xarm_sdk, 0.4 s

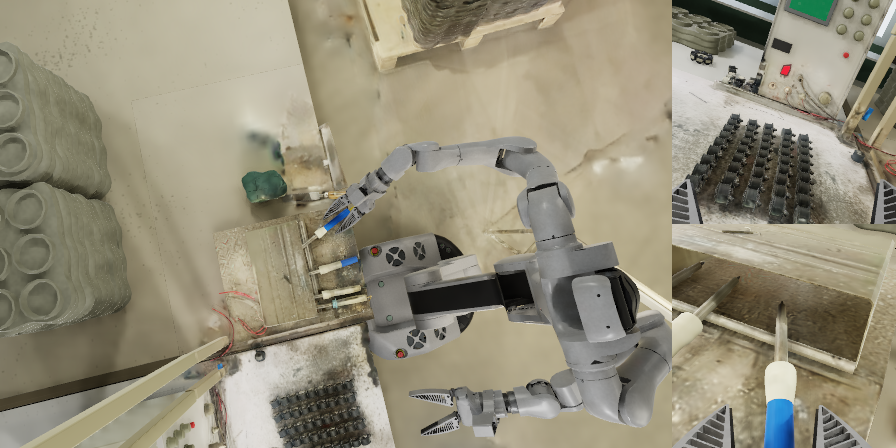R 472 -350 38, 73 37 -57, 45 -89 -1, 55. L 364 253 184, 95 -1 -33, 10 -94 32, 119. Camera 523 -195 1444, -4 -11 -99, -97 23 2
right.set_servo_cartesian([471.8, -350.5, 38.4, -179.5, -55.3, 26.2])
right.set_gripper_position(388)
left.set_servo_cartesian([363.8, 252.6, 184.0, 135.4, -62.8, 47.2])
left.set_gripper_position(842)

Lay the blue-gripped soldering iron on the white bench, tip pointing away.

right.set_servo_cartesian([478.9, -350.0, 30.9, -179.6, -54.7, 25.8])
right.set_gripper_position(394)
